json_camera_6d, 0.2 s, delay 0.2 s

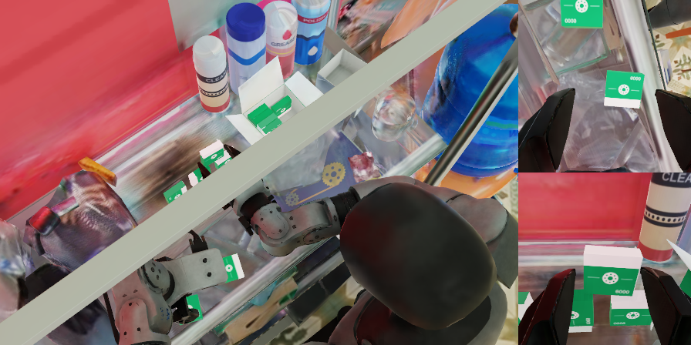R -71 -22 984, -58 -67 45, 81 -55 23, 46. L -107 182 895, 27 30 92, 31 87 -37, 59. Camera 959, 0 -39 -92
{"right": {"position": [-0.071, -0.022, 0.984], "rotation": [-0.094, -0.495, -0.864, 0.806, -0.547, 0.226], "gripper": 0.046}, "left": {"position": [-0.107, 0.182, 0.895], "rotation": [0.911, -0.384, -0.148, 0.308, 0.874, -0.375], "gripper": 0.059}}

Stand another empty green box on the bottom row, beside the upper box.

{"right": {"position": [-0.063, -0.003, 0.971], "rotation": [-0.086, -0.492, -0.866, 0.792, -0.561, 0.240], "gripper": 0.046}, "left": {"position": [-0.107, 0.182, 0.895], "rotation": [0.912, -0.383, -0.147, 0.307, 0.875, -0.374], "gripper": 0.060}}
